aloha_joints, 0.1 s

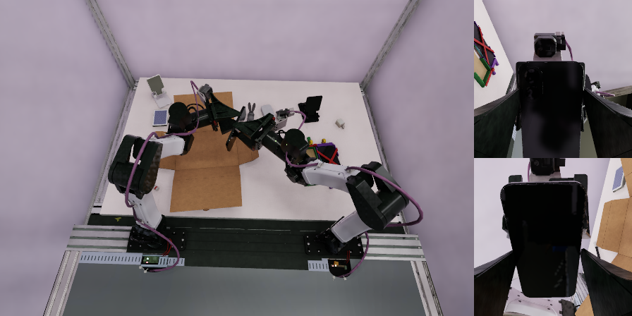R joints 39 89 40 53 -11 79, 312 32 245, 64 76 8, 21 -7 -98, 72. L joints -16 102 51 66 57 -93, 351 40 254, 29 -95 13, -20 7 98, 72. Camera -187 29 930, 49 1 -87, 3 -100 0
[-0.280, 1.777, 0.895, 1.144, 0.986, -1.619, 0.83, 0.677, 1.556, 0.706, 0.930, -0.192, 1.384, 0.83]

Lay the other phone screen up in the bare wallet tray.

[-0.281, 1.775, 0.893, 1.143, 0.984, -1.618, 0.99, 0.679, 1.551, 0.704, 0.924, -0.190, 1.385, 0.36]
